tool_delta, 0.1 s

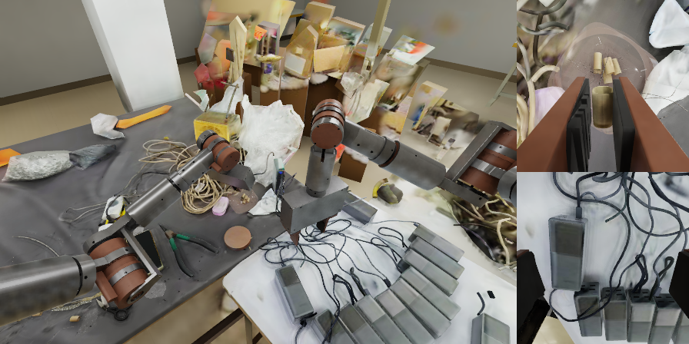R 118 513 371, 0 100 0, 89 0 45, 72. L -77 585 613, 17 91 38, 91 0 -41, 11. Base. Camera 691, -1 65 76, 100 1 0

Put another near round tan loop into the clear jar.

R500500500500500500500 L499499501500499500489
